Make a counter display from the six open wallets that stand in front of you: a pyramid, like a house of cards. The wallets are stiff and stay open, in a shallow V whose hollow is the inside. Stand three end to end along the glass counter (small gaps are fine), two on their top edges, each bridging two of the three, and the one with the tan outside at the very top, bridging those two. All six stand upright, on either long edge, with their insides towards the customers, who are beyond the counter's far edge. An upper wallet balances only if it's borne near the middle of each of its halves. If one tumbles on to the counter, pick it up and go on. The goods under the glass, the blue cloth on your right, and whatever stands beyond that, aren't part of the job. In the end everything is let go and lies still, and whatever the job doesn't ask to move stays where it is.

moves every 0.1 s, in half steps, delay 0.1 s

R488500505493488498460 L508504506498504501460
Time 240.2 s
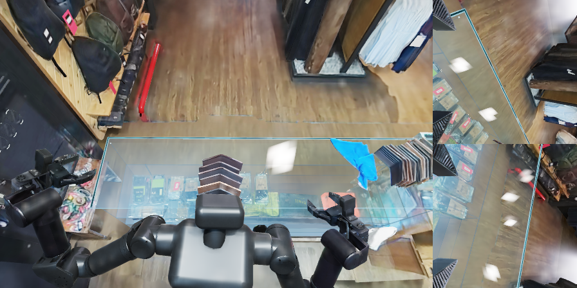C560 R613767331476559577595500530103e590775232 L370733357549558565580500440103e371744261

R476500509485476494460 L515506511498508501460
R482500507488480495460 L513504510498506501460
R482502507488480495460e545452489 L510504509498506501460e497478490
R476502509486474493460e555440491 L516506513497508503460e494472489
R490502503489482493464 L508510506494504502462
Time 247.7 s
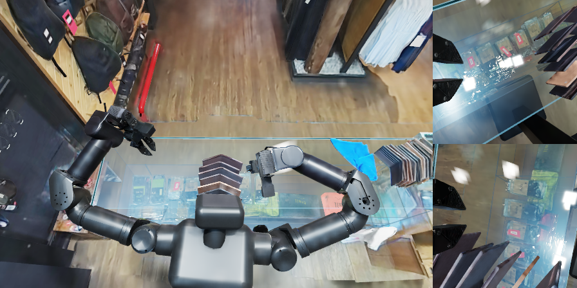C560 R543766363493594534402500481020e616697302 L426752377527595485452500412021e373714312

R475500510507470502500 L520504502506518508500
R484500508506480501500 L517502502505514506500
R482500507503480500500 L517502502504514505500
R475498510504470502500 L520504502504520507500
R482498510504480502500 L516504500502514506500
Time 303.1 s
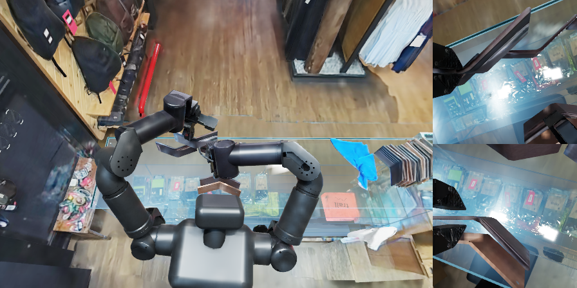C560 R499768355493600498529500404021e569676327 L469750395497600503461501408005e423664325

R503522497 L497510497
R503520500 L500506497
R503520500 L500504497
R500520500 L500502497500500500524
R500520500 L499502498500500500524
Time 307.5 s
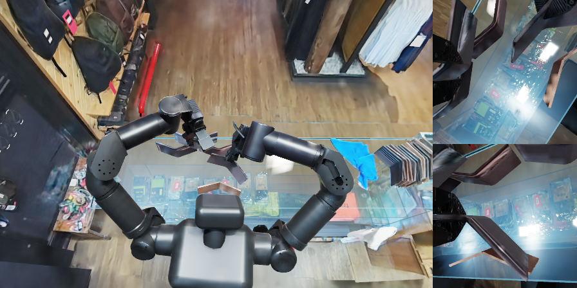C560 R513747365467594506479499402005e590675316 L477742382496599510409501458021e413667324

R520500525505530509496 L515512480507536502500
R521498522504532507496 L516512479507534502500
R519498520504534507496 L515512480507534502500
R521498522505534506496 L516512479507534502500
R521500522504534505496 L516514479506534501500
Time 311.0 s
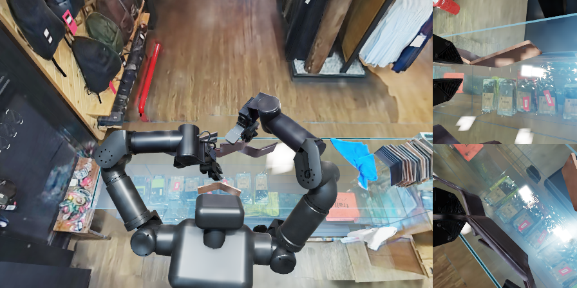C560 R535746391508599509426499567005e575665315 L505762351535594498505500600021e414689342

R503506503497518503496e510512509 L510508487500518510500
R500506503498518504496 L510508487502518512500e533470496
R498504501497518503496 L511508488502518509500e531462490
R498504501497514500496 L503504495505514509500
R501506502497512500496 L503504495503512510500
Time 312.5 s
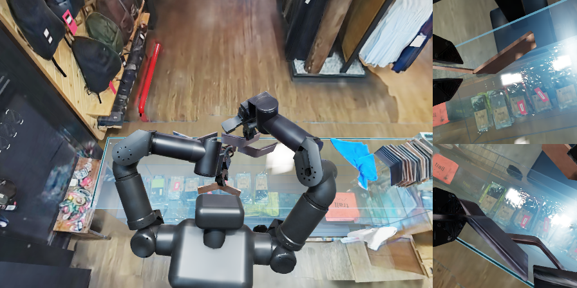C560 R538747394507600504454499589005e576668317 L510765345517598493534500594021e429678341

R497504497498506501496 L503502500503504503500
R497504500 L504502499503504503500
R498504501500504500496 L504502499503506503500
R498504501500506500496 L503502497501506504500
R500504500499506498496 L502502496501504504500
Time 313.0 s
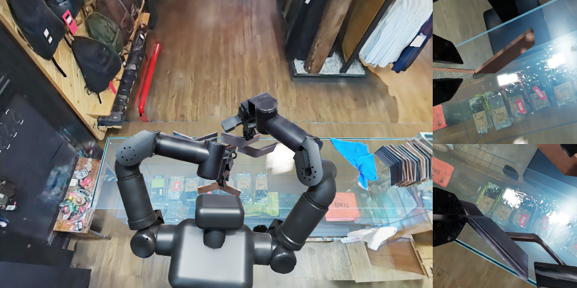C560 R537748394506600504459499591005e576669318 L510766345514599494539500592021e433677340

R500504500499506498496 L503502497501504504500
R498504501499506498496e506510508 L503500500503506503500
R499504498e508510506 L503500500
R495504497
R497502497
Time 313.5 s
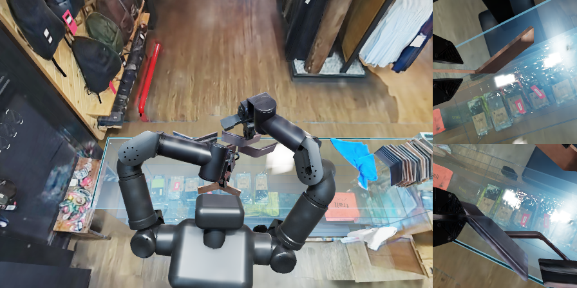C560 R538748394507600503463500593005e576670319 L511766344512599495541500591021e435677340

R497502497
R497502497
R497502497
R497502497
R497502497
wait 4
R492504499 L498512501500500500506
R483510498 L497522503500498500506
R484514500 L496526501498498501505
R493516501 L497522500
R498510501 L499522498
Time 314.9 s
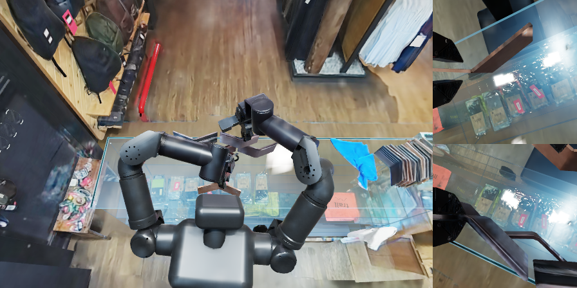C560 R535751394507600503462500593005e576670320 L511770345511599495541499591026e435678341

R500506500e509510505 L500520497
Re511510504 L499520496
R496502498 L500520497
R497500500500500500524 L499518498
R500500500500500500524 L499516498
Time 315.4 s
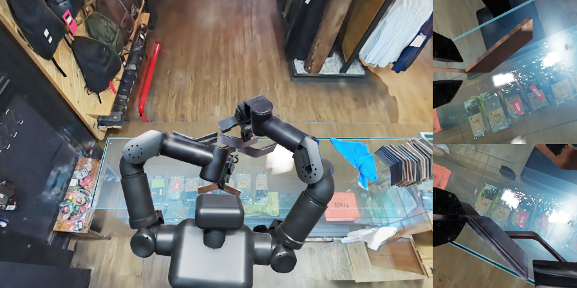C560 R535751394507600503462500593007e577671321 L511774345511599495541500591026e436680342

R500500500500500500520 L499510498498500501474
R500500500500500500507 L500504497498500501474
L502502499500500500482
hold
hold
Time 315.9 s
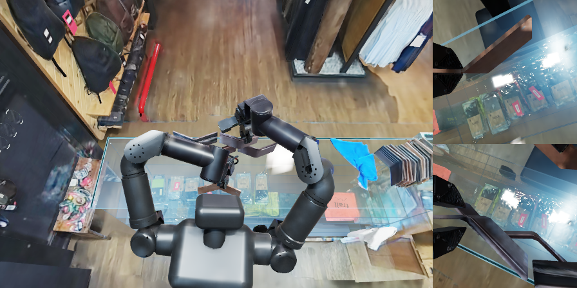C560 R535751394507600503462500593027e577671321 L510776344511599495541500591004e436680343

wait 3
R500492500 L501486502
R500482500 L501470502
R500464503 L503442513
R500452503 L502424524
R508446501 L504410536
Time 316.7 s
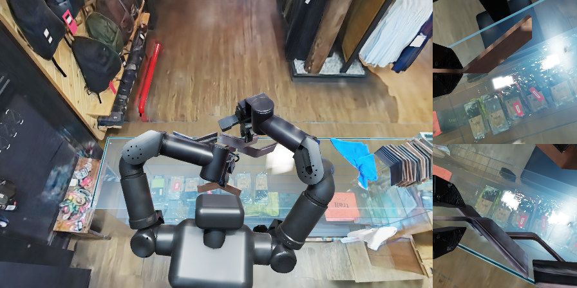C560 R536746393507600502462501593027e578670319 L510767346510599494541501591004e435677340

R519444497e518494485 L505406537
R538442492e531494477 L508404540
R547442487 L506406542
R555442485 L505406543
R559442487 L503406541
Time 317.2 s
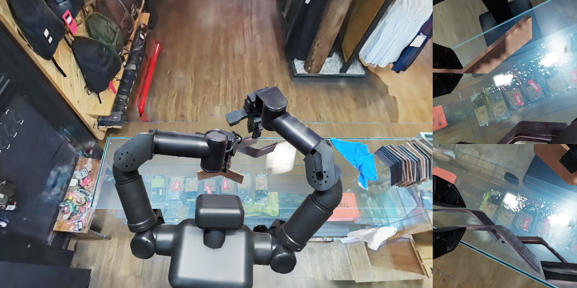C560 R543734391507600502462501592027e582669315 L511747354511599494541501591004e434669334

R559444487 L503408541
R561446486 L506410542
R554452487 L505424537e520470468
R546458490e511486473 L504434530e521474469
R526476497e500486482 L500460518
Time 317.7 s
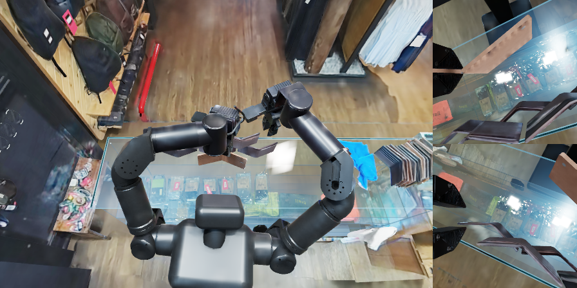C560 R557722387507600502462501592027e589667308 L512726363511599494542501591004e437663327

R513488500 L501484507
hold
L500496500
L500496500
hold
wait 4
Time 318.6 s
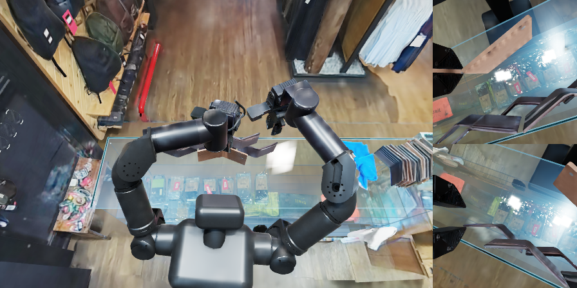C560 R560719386507600503462500593027e589666306 L512723364511599495541500591004e438661326

hold
R503500500 L497500505498486494497
R506500498 L495500512495470488497
R509500498 L493498516496464485497
R509500498 L494498515494464484497
R510500497e494488489 L494498515496464483497
R510500497e491486486 L493498516499464483497
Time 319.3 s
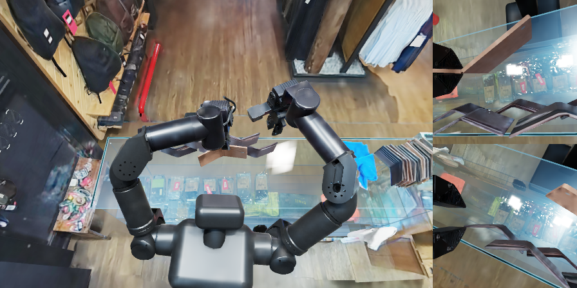C560 R560719386507600503462500592027e590666305 L511723367523597497515500599004e435662326

R513498497 L493498514499466483497
R510498500 L493498514499466483497
R509498498 L492498515499464483497e478494489
R510500497 L492498515500464484497e479484478
R512500495e495490488 L486492524505462491497
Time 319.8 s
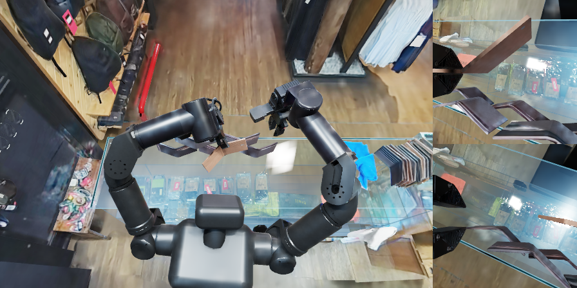C560 R562719385507600503462500593027e589664303 L511723370537593505483501599004e429664327

R512500495e493488488 L487492521504462492497
R515496496 L487496519503460495497
R513498497 L487496521503460495497e505468456
R510500497 L485496523503460500497e519466453
R512500495 L481496521502460506497
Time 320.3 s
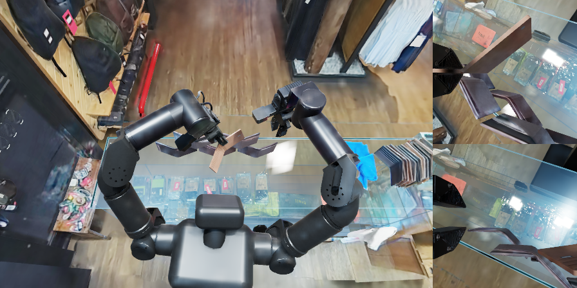C560 R565719384507600503462500593027e588662301 L509723375538590520450502587004e429658320

R512498495 L487496519499460506497
R513500497e494490489 L487496519499460506497
R512500495e491490489 L485498520499460506497
R516498497 L487498519498462507497e534492488
R512498495 L486498517498462507497e527498498
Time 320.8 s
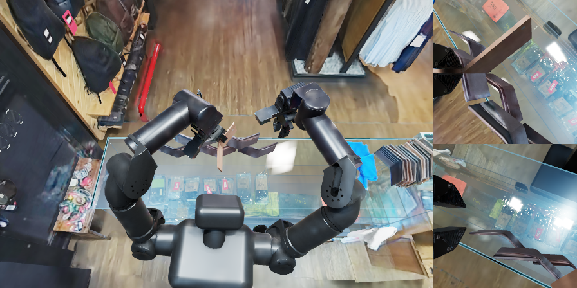C560 R567719383507600503462500592027e588661300 L507722378526592530423501564004e439652311

R510500497 L490502513494462505497
R510500497 L489504515494460505497
R510500497 L487500516497460505497e523500496
R512498495e495492491 L486500517497462505497e502504509
R512498495e492490491 L491506508493464501497
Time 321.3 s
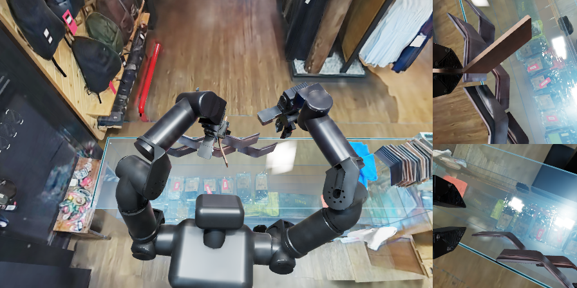C560 R569719382507600503462500592027e589661298 L505721382511594533405500532004e447652309

R513498497 L491508508491462502497
R512498498 L491506508493462504497e496506514
R509500498 L494506508493462501497
R510500497 L495508504492464499497
R510500497 L491506508493464501497e494508518
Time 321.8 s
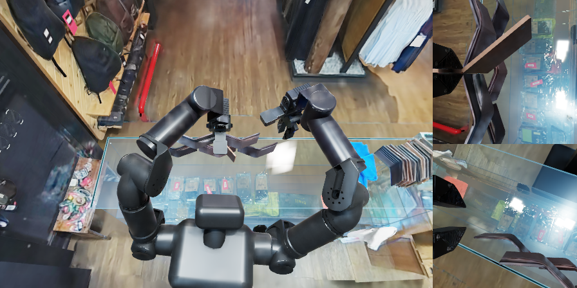C560 R572719381507600503462500593027e589660297 L502721385499596529400500494004e447653312

R512500495e494494492 L494506505492464499497e489510522
R512500495e494492492 L498506504490464498497
R513498497 L497508505492464499497
R510498497 L495506509493462498497e495512522
R510498497 L495506509493462498497e488514526
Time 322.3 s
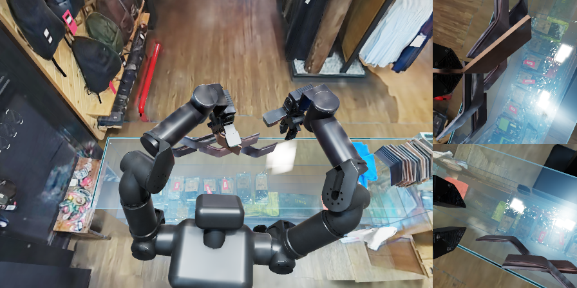C560 R574719380507600503462500593027e589659296 L501721387491597522407500463004e448654314

R510500497 L499506506492464494497
R510500497 L498506507493464495497
R511500494 L493506511495464497497
R511500494e494494492 L493508511495466497497e491518530
R507500496e491492495 L495506507496478498497e481520534
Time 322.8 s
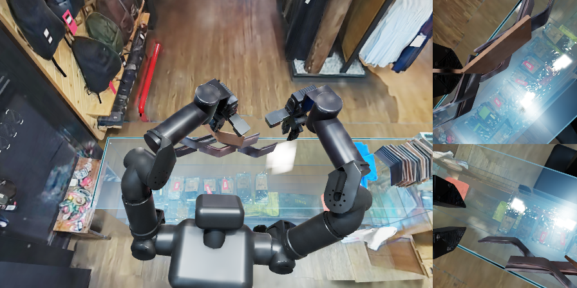C560 R576719379506600503462500592027e589659294 L498722391487598514427500431004e448657318

R510498500 L504508502493482495497
R507498499 L501508504495480497497
R507498499 L498508507496480498497
R504500499 L498506504497484500497e488516523
R504500499 L498506504499486498497e485516526
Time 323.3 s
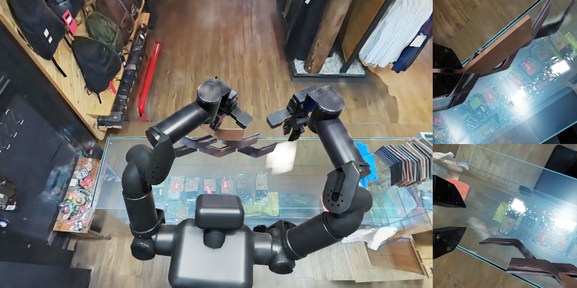C560 R577719379507600503462500593027e588659294 L498722392487599510439500421004e448659322

R506500498 L504510499496488495497
R507500499e490494498 L498510501496486498497
R504500499e487492497 L500506503499488498497
R507498499 L498506504499488498497e493512516
R506498501 L498506501497490500497e491516520
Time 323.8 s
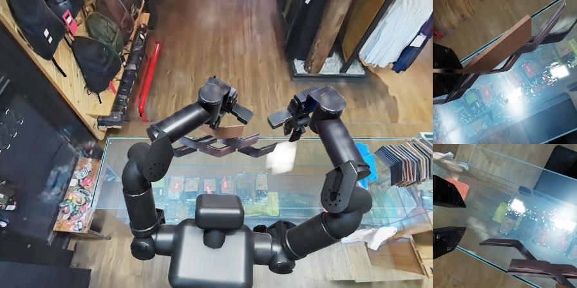C560 R578719378507600503462500593027e587658293 L497723394487599508450501413004e447661325

L502508499496492498497
R503500500 L501506502499490498497
R504500499 L500506503499490498497
R504500499 L500506503499490498497e497512513
R504500499 L498506504499490498497e496514517
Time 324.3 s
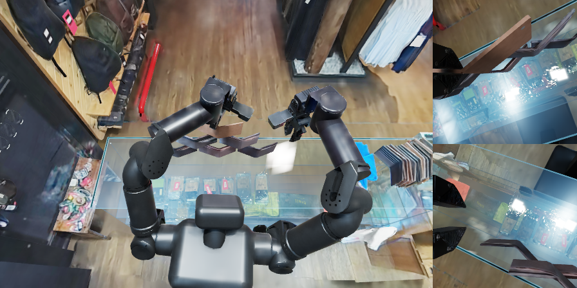C560 R578719378507600503462500593027e587658293 L497724394487599507459501409004e447663328

R504500499e490494498 L501508502497492497497
R504500499e490494498 L500506503497490500497
R506498501 L498504501497490500497
L500506500
L500506500
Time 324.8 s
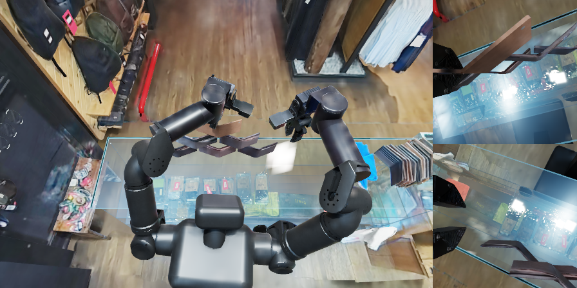C560 R579719378507600503462500593027e586657293 L497724395488599504465500406004e447665329

L502504499
hold
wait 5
L498508501
L498518501
L498518501
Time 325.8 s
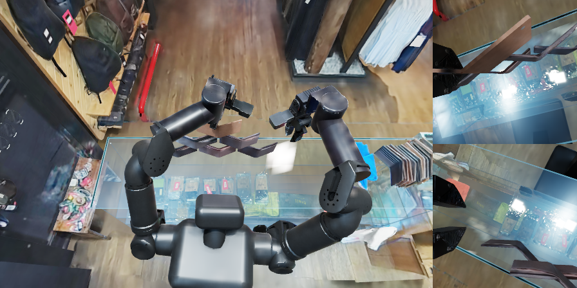C560 R579719378507600503462500593027e586657293 L497726395488599504466500406004e448665330

L497510500
L497504500
Le491506508
L498502501500500500525e491506508
L502504499499502498525
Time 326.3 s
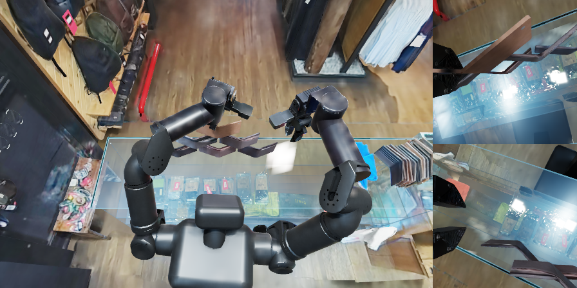C560 R579719378507600503462500593027e586657293 L497727395488599504466500406006e447666330

L500502500500502500521
L500500500500500500508
hold
hold
hold
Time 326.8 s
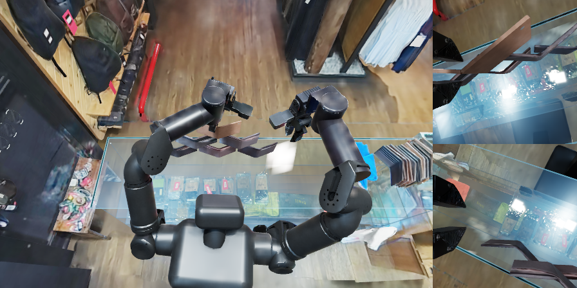C560 R579719378507600503462500593027e586657293 L497727395488599504466500406027e446666331

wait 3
L500490500
L500480500
L498460501
L500446503
L483436488501500494500
L464434473500500490500
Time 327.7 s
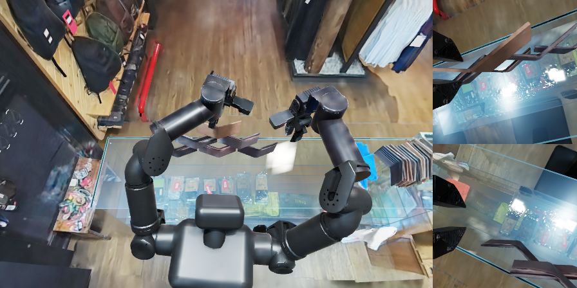C560 R579719378507600503462500593027e586657293 L496719394489599502465498406027e445665329

L454440470498500488500
L461454475500500490500e442484480
L479476487
L493490495
hold
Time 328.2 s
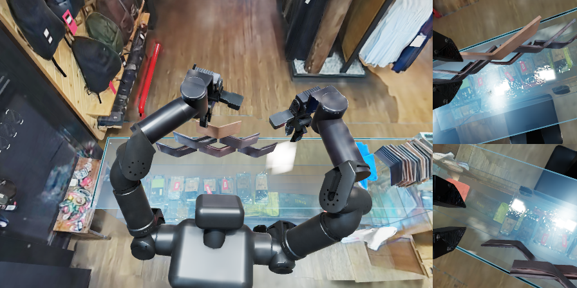C560 R579719378507600503462500593027e586657293 L489710389496600501466500406027e437661326

hold
hold
hold
hold
hold
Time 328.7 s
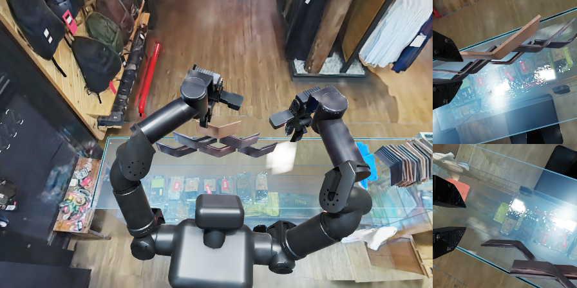C560 R579719378507600503462500593027e586657293 L489710389496600501466500406027e437661325

hold
hold
hold
hold
hold
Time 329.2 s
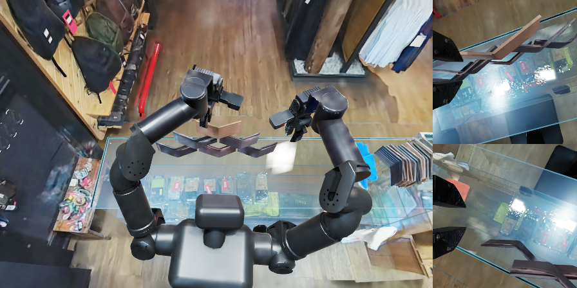C560 R579719378507600503462500593027e586657293 L489710389496600501466500406027e436661325

hold
hold
hold
hold
hold
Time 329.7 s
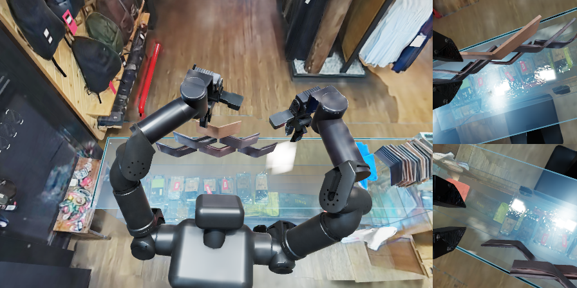C560 R579719378507600503462500593027e586657293 L489710389496600501466500406027e436661325

done
